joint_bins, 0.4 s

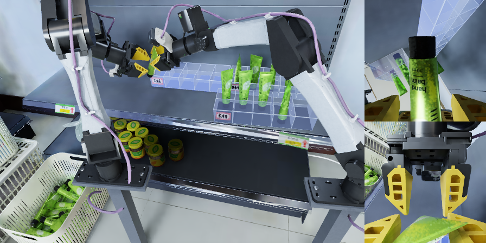R joints 50 138 119 -6 -31 -46, 359 252 634, 11 92 -37, 86 10 50, 38. L joints 19 105 75 -54 59 -62, 377 293 599, 34 -79 -51, 87 5 50, 44. Camera -416 1 1016, 75 17 -64, 16 -98 -8

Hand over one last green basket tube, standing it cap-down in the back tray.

115 114 117 123 132 133 0 145 138 148 89 127 163 119
